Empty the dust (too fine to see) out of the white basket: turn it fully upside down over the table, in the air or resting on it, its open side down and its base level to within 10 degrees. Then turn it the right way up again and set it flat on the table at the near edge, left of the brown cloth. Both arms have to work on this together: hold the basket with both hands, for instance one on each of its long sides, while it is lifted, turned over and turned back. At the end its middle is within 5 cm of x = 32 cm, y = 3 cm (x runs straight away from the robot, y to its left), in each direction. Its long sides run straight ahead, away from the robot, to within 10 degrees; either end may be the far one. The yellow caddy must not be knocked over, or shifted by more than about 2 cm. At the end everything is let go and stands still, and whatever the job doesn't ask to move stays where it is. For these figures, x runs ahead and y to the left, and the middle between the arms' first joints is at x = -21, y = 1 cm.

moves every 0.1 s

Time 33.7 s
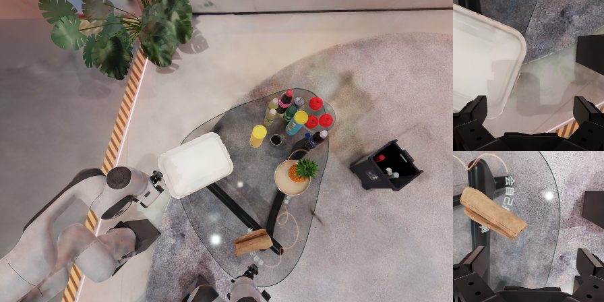C577 R515770185503600501433502425085e434687097 L422771271500600500433500426085e344687183

R497501505501498500500 L502501504500498501500
R494503510501496501500 L504503508501496501500
R488506519502493502500 L507506515501493503500
R486508525502491503500 L509507518502491504500
R485508528503490503500 L510507520502491504500
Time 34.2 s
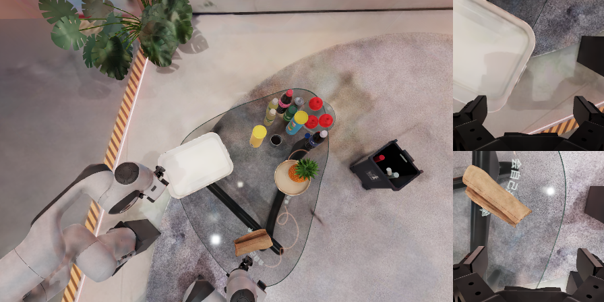C577 R510773193500600504442503418085e437686098 L424773277496600501441499419085e350684188

R485508527503491503500 L510507520502491503500
R486508525503491503500 L508509519501491504500
R485509526503490503500 L509509520501491504500
R485510527502490503500 L511509520501491504500
R485510527502491503500 L510509520501491504500
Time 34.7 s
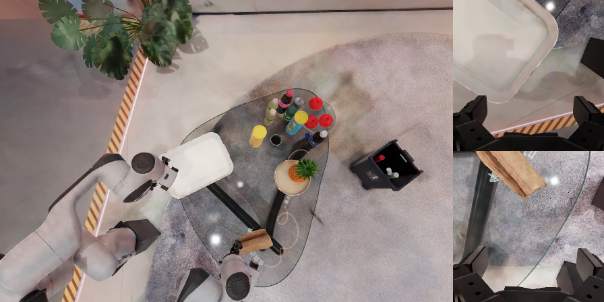C577 R502777206494599508457504410085e445683103 L429778287490599502456497410085e361680198

R486510526502491503500 L509510519501491504500
R486510526503490503500 L510510520501491504500
R485511526502490504500 L510511520500491504500
R485512526502491504500 L510511520500491504500
R486512527502491504500 L510512519500491504500
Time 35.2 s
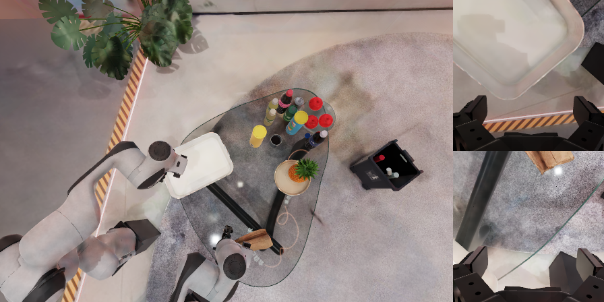C577 R494783218486599510474506404085e452680112 L434783296483599500472496404085e371679210

R486512526502490503500 L509511519500491504500
R485513526501490504500 L509512519500491504500
R485513527501491504500 L509512520500491504500
R485514527502491504500 L510513518500491505500
R485514526502490504500 L510513518499490505500
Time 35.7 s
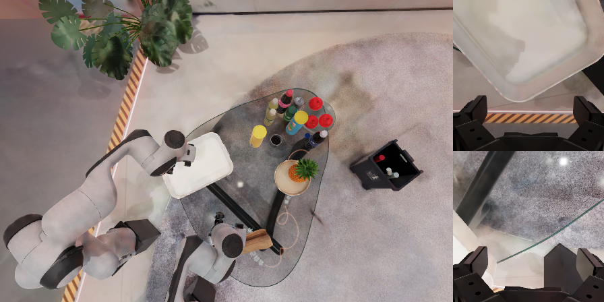C577 R486789231479597509491507401085e459679125 L438790305477597497489494401085e380681224

R485515525501490504500 L510514519499490504500
R486515527501491504500 L510514520499491504500
R485515528501491504500 L509514520499491504500
R484515527501490504500 L510514519499491504500
R485516526500490504500 L510515519499491504500
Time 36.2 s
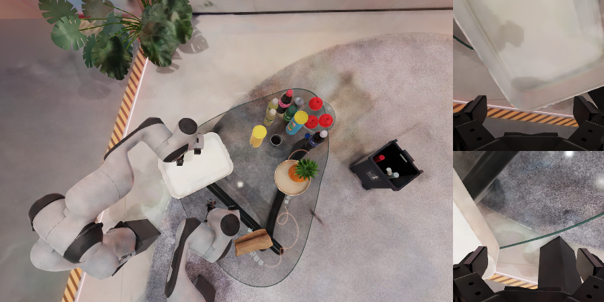C577 R478797244471595506508509401085e463681141 L443798315472595491507492401085e389687238

R485516526500491504500 L509516519499491504500
R485517526500491504500 L510516519498491504500
R485516526500490504500 L510517519498491504500
R485518526499490504500 L510517519498491504500
R485518526499491504500 L511517518498491503500
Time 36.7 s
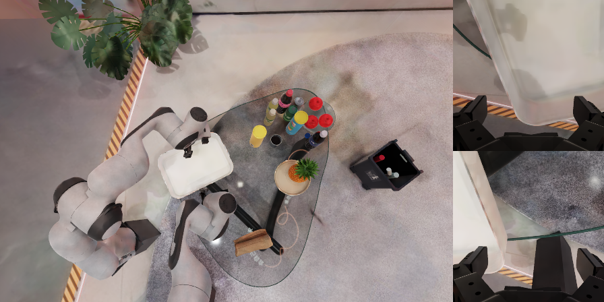C577 R471806256464593500525509404085e467686157 L447807324468593483524491403085e397697251

R485519526500491504500 L511518518498491503500
R486517524500491504500 L510517517498491503500
R491511516500494503500 L507511511499494502500
R493508513499496502500 L506508509499496502500
R493507511499496502500 L505506507499496502500
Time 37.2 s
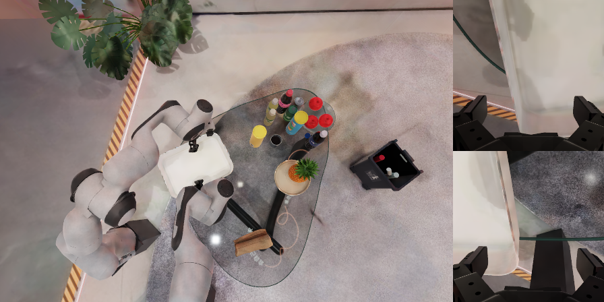C577 R465813265460591495536511407085e469693168 L450813331466591477535490407085e403707259

R492509513499495502500 L506509508498496502500
R495510511500496502500 L505509507499496501500
R497506507500497501500 L503505506499497501500
R497504505 L503503504
R497504506499498501500 L503505503499498501500
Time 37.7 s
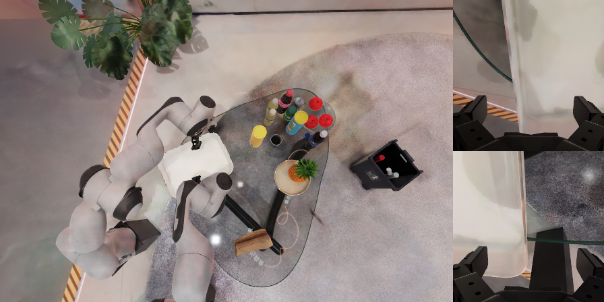C577 R462816270458590492540511409085e470697173 L452816334466590474540489409085e406713263

R497506506499497501500 L503506503
R497505506499497501500 L502504504499498500500
R497505505 L503503504499498500500
R499503503 L502502502
R500502501 L501502501
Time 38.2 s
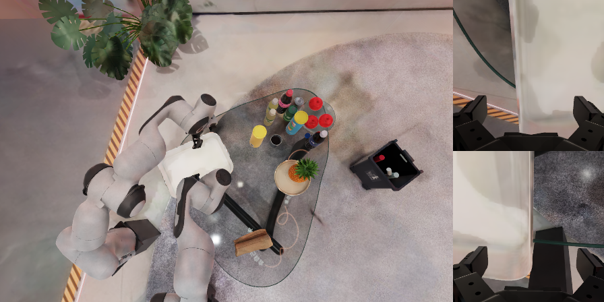C577 R461818272457590491543511410085e471700177 L453818335466590473543489410085e407716265

hold
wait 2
R500515504500499500492 L500514503500499500492
R500526506500499500492 L500526505500499500492
R500528507500499500494 L500528506500500500494
R501520504500500500483 L501521504500500500483
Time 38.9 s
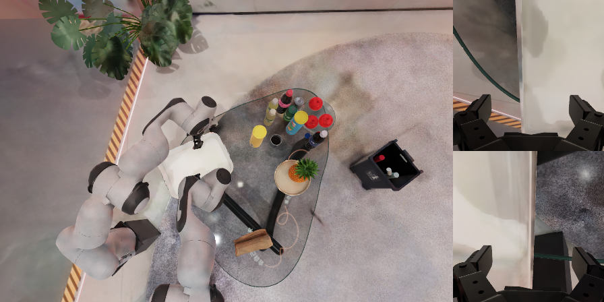C577 R461827273457590490544510411075e472704181 L453827336466590472544488411075e409721267

R500512502501500500483 L501512502501500500483
R500514501501500500486 L500513501501500500486
R499515500500500500495 L500514500500501500495
R499510501500500500483 L500510501500501500483
R500506502501500500483 L500507502500500500483
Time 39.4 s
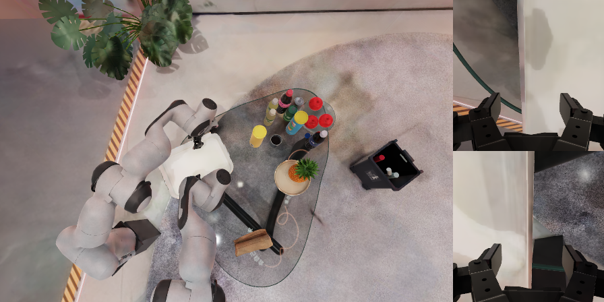C577 R461833273458590490544510411054e473706183 L453833337466590472543488411054e409723268

R500507502501500500483 L500507501501500500483
R500509500500500500493 L500508501501500500493
R499506500 L500506500
R499503501500500501483 L499505501500500500483
R499503502501500501483 L500504501500500500483
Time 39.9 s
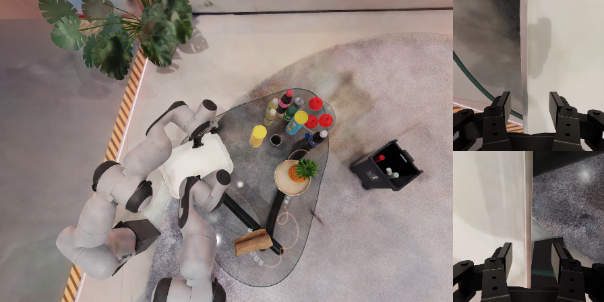C577 R461835273458590490544511411034e473708184 L453836337466590472544489411034e410724269

R500503501500500501461 L500503501500500500461
R500502501500500500470 L500502500500500500470
R500500501500500500475 L500500500500500500475
R500500501500500500481 L500500500500500500481
R500500500500500500491 L500500500500500500491
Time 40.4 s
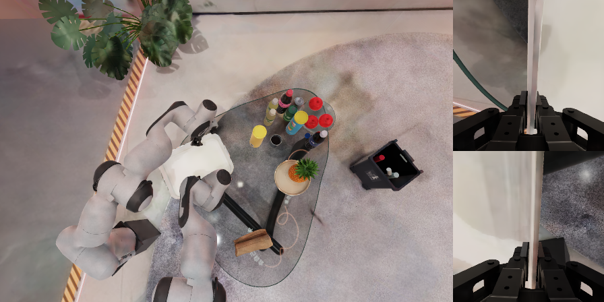C577 R461835274457590490544511411006e473708185 L453836337466590472544489411005e410725269

R500502499500500500494 L501500499500501500495
R500502499500500500494 L501500499500501500495
R500502499500500500494 L501500499500501500495
R500502499
R500502499
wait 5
R500498500 L500497500
R500495500 L500493500
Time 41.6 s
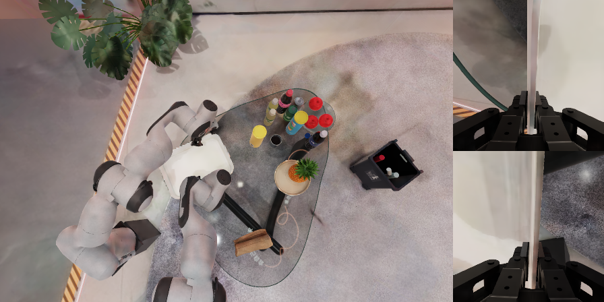C577 R461835274457590490544511411006e473707184 L453836337466590473543489410005e410724268

R501485499501500498494 L501483499500500497495
R503477499501500495494 L502473499501499495495
R506469498503500490494 L504463498503499490495
R507468497504500487494 L505461497503499488495
R510469495505499483494 L506461495504499484495
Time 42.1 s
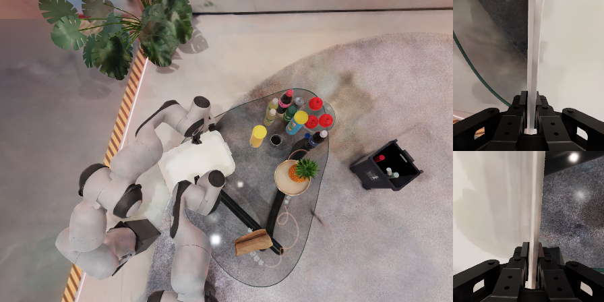C577 R464822273471596495545509411006e469699177 L456822336481595477542486410005e403712263

R513469495505498481494 L507461494505498482495
R516472496506498480494 L506463494506498481495
R515474495506498481494 L505466494506498481495
R516478496506497481494 L506470494505497481495
R517479497506497481494 L505472494505497481495
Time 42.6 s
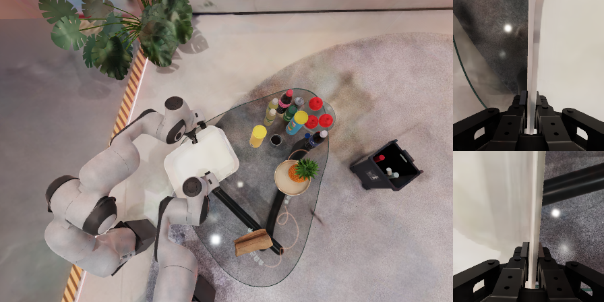C577 R472809271505600504551501414006e462690165 L460805334515598487540482410005e391695251

R517480497506497481494 L504473494506497481495
R518480497507497481494 L505472493507497481495
R518480497507497481494 L504473493507496481495
R518481498507497481494 L504473494507497481495
R519481498508497481494 L505475494507497481495
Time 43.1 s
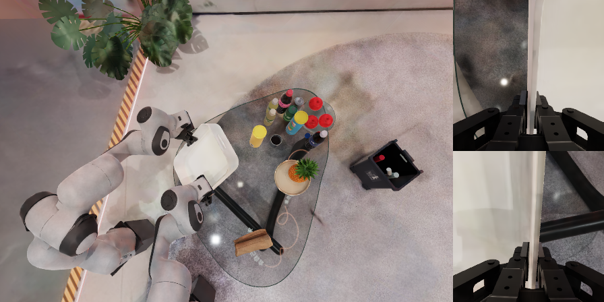C577 R480798270537591517555494417006e459685156 L463792332547588501539480410005e383686239

R519481498508497481494 L505475493507497482495
R519481498508497481494 L505475493508497482495
R518480499508497481494 L504475494508497481495
R518480500509497481494 L505476494508498481495
R518482499509498482494 L505477494508498481495
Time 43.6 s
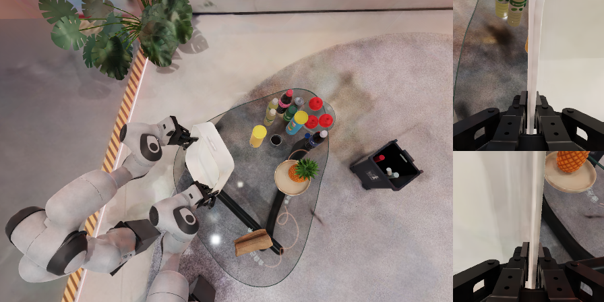C577 R489789270563571532557487419006e458683151 L465781329572568515538480410005e379682228

R518481499509499482494 L506478494509499481495
R517480499509499481494 L506478495509499481495
R515481499509499481494 L506479495509500481495
R515481500509499481494 L506479496509500482495
R514481500509500482494 L506481496509501482495
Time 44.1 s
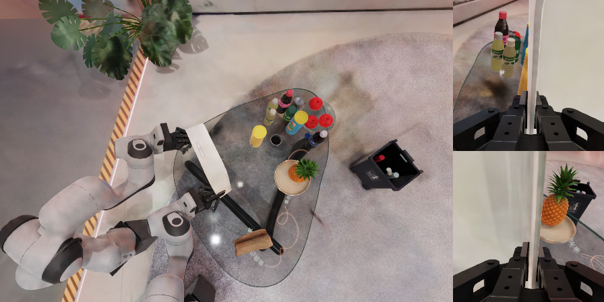C577 R496780269580541543553482417006e457683150 L469771326589538525533483407005e377681224

R513481500510501482494 L506481497509501482495
R512482500509502482494 L506483497509502481495
R512482499509502481494 L506484497509502481495
R511482499509502481494 L508485498508503481495
R511482499509502482494 L508485498508503482495
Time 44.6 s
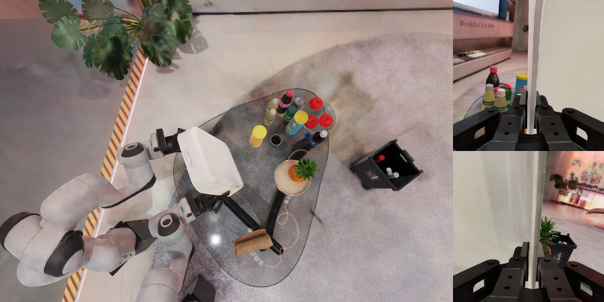C577 R502772268589506544545480413006e454685155 L473763325596503526526488404005e377682228

R509482499508503482494 L508486499508503482495
R509482499508503481494 L508487500508503481495
R508483499508504481494 L508488500508504481495
R508483499508504481494 L508488500508505481495
R507482499508504482494 L508488501507505482495
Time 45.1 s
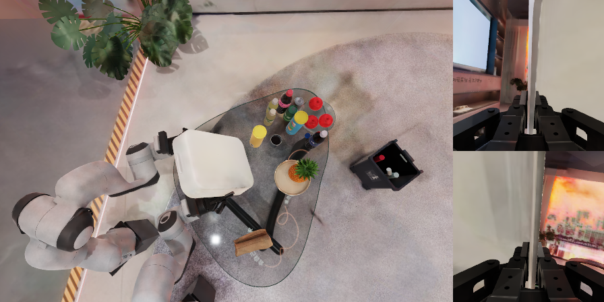C577 R505764267588471538533479408006e451691166 L477757324593468519518495402005e380687242

R507482498508504481494 L508488500507505481495
R507483498507504481494 L508490500507504481495
R507483498507504481494 L508491500507504481495
R506484498507504481494 L508492501507504481495
R506483498507504481494 L508491500507504481495
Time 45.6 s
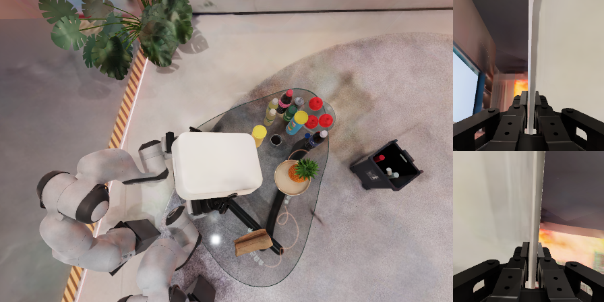C577 R508757266574439527520482404006e448701178 L481752323577437508512502401005e384699260

R505484498506503481494 L507493500506504481495
R505485498506502482494 L506494500506503482495
R503489499504502489494 L504495500504503489495
R502491499503502491494 L503497501504502491495
R501489499503501490494 L502495500504502491495
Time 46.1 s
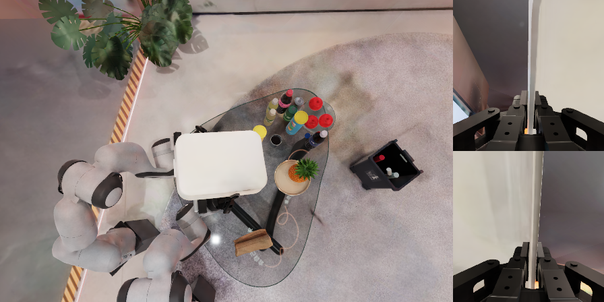C577 R510752265558421520514485402006e447709186 L483749323560420501510507401005e389711270

R502488498504501487494 L503496499504502488495
R504494499503501491494 L504501500502501492495
R501491499503501492494 L502498500503501492495
R501489499504501491494 L502496500504501491495
R502490499504501490494 L503498500504502490495
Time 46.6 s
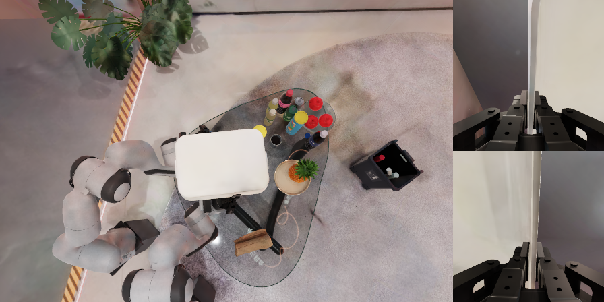C577 R511749264544411516511488401006e448715191 L485747322545411496511510401005e392719275

R502496500502501495494 L502503501502501495495
R499497500 L499501501
R498495499 L498499500
R499495499
R500496498
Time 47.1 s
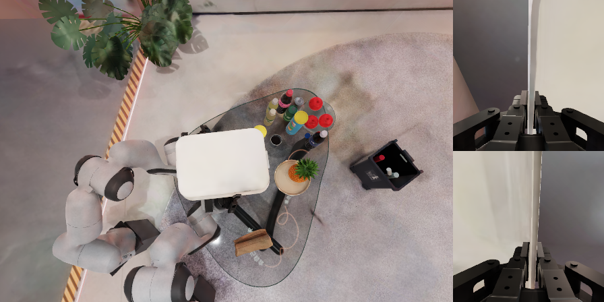C577 R511749264541410515511488401006e448717192 L485747323543410495511510401005e394722276

R500496499
R500497499
R500498499
hold
hold
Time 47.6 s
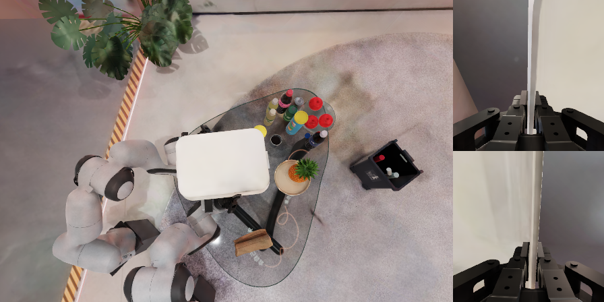C577 R511748264542410515510489401006e448716191 L485747322543410495511511401005e393721276

hold
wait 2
R500501499498500505494 L500502500497500506495
R501502498495500510494 L501504499494500511495
R499503496492501516494 L500505497492501516495
R498503495492501517494 L501505497491501518495
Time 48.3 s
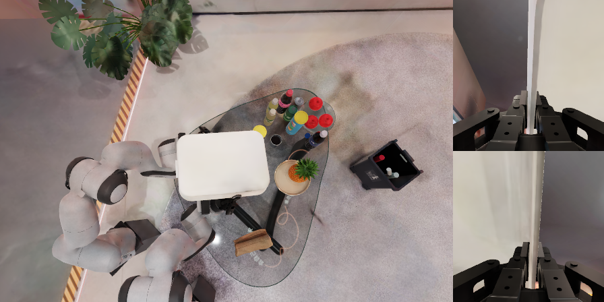C577 R511750264556420521512482402006e447708185 L486750322557418501508505400005e390714272

R500506495492502518494 L502507497491501519495
R499505495492502517494 L502507497491501518495
R499506495492502517494 L502508497491502518495
R498506495492502518494 L502508497491502518495
R498507494492503518494 L502508497491503518495
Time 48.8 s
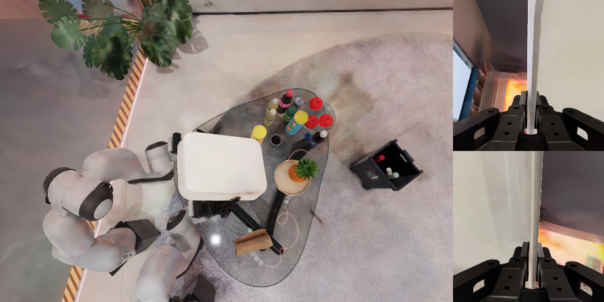C577 R511753261579446529516472405006e449694171 L487755321581442509505492400005e385699260

R497508494492504517494 L502508496491503518495
R497509494493504517494 L503510496492503518495
R498510494493504518494 L503510496493503518495
R498510494493503518494 L503510496493503518495
R498510494493503518494 L502510495493503518495
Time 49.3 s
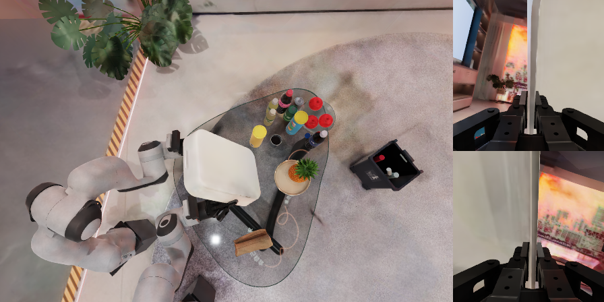C577 R509758259593479529521466408006e453686157 L489761319596473509504480402005e383689246

R499512493493504518494 L501511494493503519495
R499512494493504518494 L501511495493503519495
R499512494493503518494 L501511495493503518495
R500513494493503518494 L502512495493503518495
R501515494494502518494 L501514494493502518495
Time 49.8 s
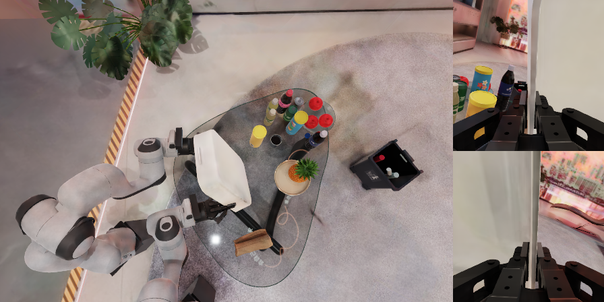C577 R507765255596515524528464411006e456682146 L490768317600508505507471405005e382685237

R501514494494502518494 L501513494493501519495
R502515494494501519494 L500513493493501519495
R502515493493501519494 L500513492494501519495
R503516494493500518494 L499514492494500518495
R504518493494500518494 L499515491494500518495
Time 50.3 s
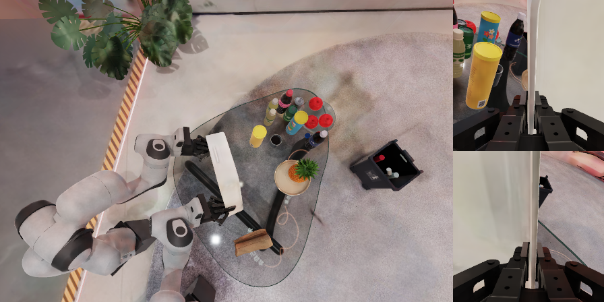C577 R507773253585549520539466414006e460680139 L490776314591542502518466408005e383683232

R504519493494500518494 L499515491493499518495
R505519493493499519494 L498516490493499519495
R506520493493498519494 L498517490493498519495
R506521493493498519494 L497517490493498519495
R506521493493497518494 L498518489493498518495
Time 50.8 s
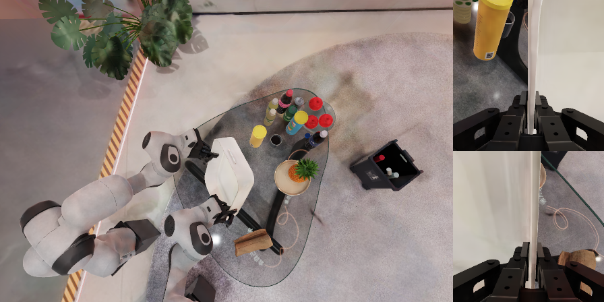C577 R508783249563576515552473419006e463680136 L488786310572570498532465412005e385684231

R506522493493497518494 L496519489493497519495
R507524494493497518494 L496519489492496519495
R507525494492497519494 L496520489492496519495
R507525495492496519494 L496521490492496519495
R507525495492496518494 L496520490492496519495
